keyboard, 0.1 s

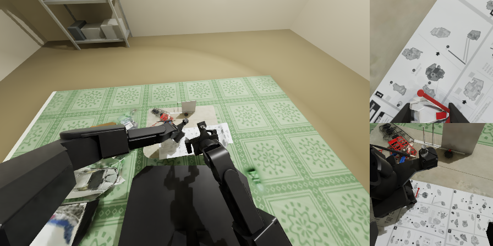R 56 457 196, -30 62 73, 93 0 37, 99. L -33 622 271, 28 93 26, 68 0 -74, 33. Base. Camera 645, 0 86 50, 100 0 0

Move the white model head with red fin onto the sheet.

R> a1 f1 j1 x18 L> x4
